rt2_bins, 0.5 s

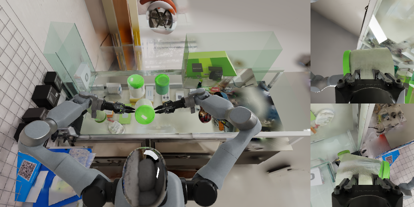R 481 -25 171, -17 96 -22, -92 -8 38, 31. L 473 113 193, -4 -95 -32, 86 14 -50, 30. Camera -126 -41 1196, 54 2 -84, -1 -100 -2

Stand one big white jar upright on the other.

0 139 131 147 150 163 116 180 141 130 146 99 157 144 180
